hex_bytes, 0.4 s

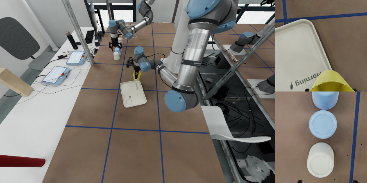R -266 790 1168, -2 100 -7, 100 2 0, 88. L -15 798 762, -8 99 11, 15 -10 98, 76. Camera 914, -1 82 58, 100 1 0

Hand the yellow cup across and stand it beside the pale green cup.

5DC91E5488A362367E0008F692A597559A5A8DC959
